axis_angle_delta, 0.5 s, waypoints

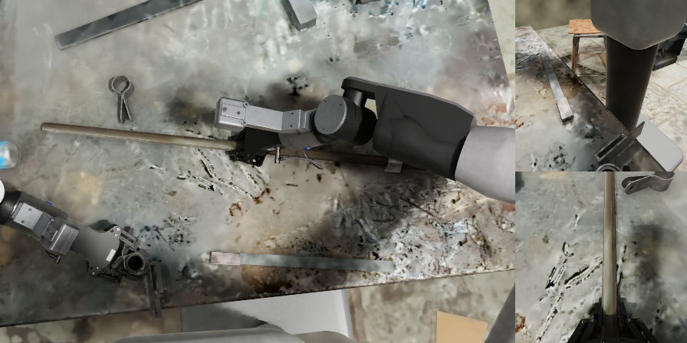R 409 6 17, 15 66 -74, 98 -22 0, 20. L 213 200 35, -44 -69 -58, -85 53 1, 36. Camera 139 -37 873, 24 1 -97, -10 -99 -4

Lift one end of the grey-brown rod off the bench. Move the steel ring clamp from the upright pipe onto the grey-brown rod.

right rotation: -0.55 -0.10 -0.83 0.1; gripper: 0.0
left position: 0.2 -0.1 3.3; rotation: -0.79 -0.61 -0.06 1.8; gripper: 0.0
